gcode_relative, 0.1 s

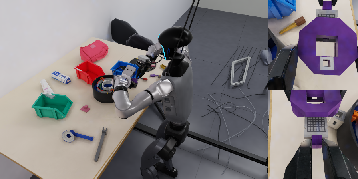R 210 -29 159, 9 78 -61, 99 -3 12, 9. L 212 37 157, 6 -81 -59, -99 1 -11, 52. Camera -285 827 881, 40 -66 -64, -85 -52 0

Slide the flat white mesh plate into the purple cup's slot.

T1 G91 G1 X0.2 Y3.5 Z-0.3 A-0.1 B0.1 C0.1 S0.0
T2 G91 G1 X0.0 Y0.0 Z0.0 A0.0 B0.0 C0.0 S11.2
